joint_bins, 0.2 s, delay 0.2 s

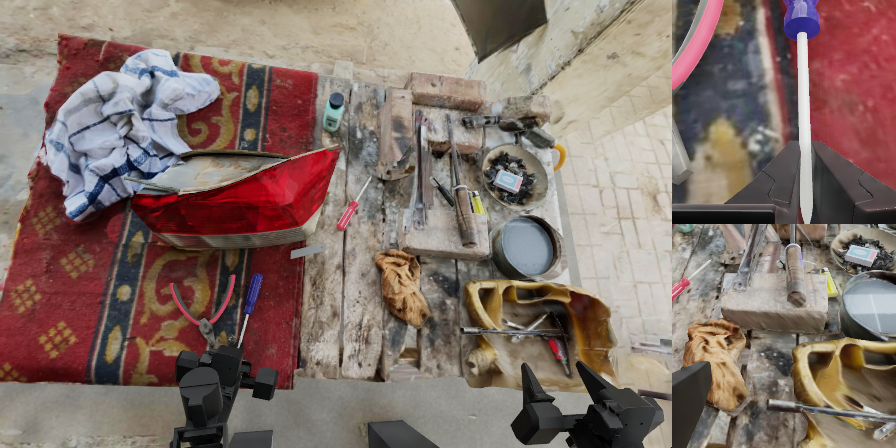R joints -1 69 75 -44 0 1, 351 -251 302, 79 0 -61, -2 -100 -1, 86. L joints 3 100 37 14 12 12, 391 236 14, 67 -17 -73, -24 -97 1, 3. Camera 420 144 845, 27 -14 -95, -3 -99 13

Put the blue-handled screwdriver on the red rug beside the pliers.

128 128 128 128 128 128 255 128 128 127 129 128 128 100
